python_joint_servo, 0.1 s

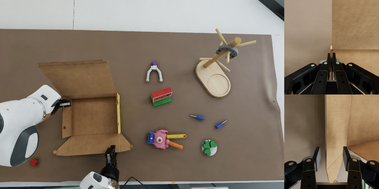R joints 51 11 15 -125 -50 139 9, 306 113 52, 50 3 -86, 86 8 50, 42. L joints 4 -8 -16 -140 2 148 -14, 529 344 84, 25 2 -97, 7 -100 0, 6. Camera 462 0 751, 15 -2 -99, 1 -100 2
right.servo_j([0.882, 0.191, 0.269, -2.178, -0.879, 2.423, 0.157])
right.gripper.move(0.042)
left.servo_j([0.072, -0.136, -0.276, -2.449, 0.037, 2.591, -0.242])
left.gripper.move(0.006)

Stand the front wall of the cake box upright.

right.servo_j([0.883, 0.227, 0.265, -2.149, -0.885, 2.428, 0.190])
left.gripper.move(0.000)
